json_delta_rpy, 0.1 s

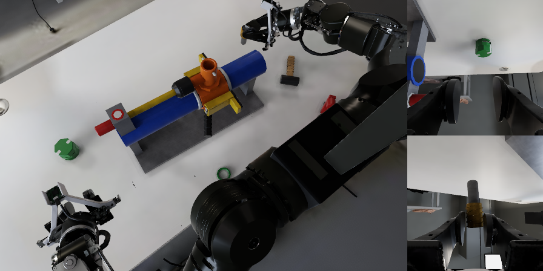R 433 -267 149, 70 55 -45, -61 79 1, 29. L 229 367 221, 71 -4 -71, 6 100 0, 38. Camera -6 206 852, 30 -21 -93, -58 -82 0

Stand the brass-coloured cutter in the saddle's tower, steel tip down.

{"right": {"position": {"x": -9.4, "y": 16.3, "z": 17.9}, "rotation": {"roll": 0.1, "pitch": 0.4, "yaw": 2.4}, "grip": 0.17}, "left": {"grip": 0.47}}
